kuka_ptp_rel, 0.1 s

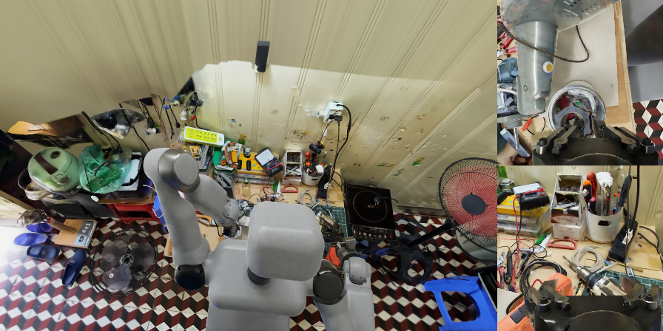R joints -124 67 69 136 30 -27 -26, 290 -320 171, 76 23 -60, 27 -96 -3, 88. L joints 99 78 -54 -142 -93 24 2, 210 132 175, 0 0 -100, -99 14 0, 14. Camera -97 41 1416, 47 2 -88, 9 -100 2

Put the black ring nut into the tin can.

R: GRIP(87.8)
L: PTP_REL {A1 0.30, A2 -0.64, A3 -0.43, A4 -0.04, A5 0.30, A6 0.65, A7 -0.02}
L: GRIP(0.0)
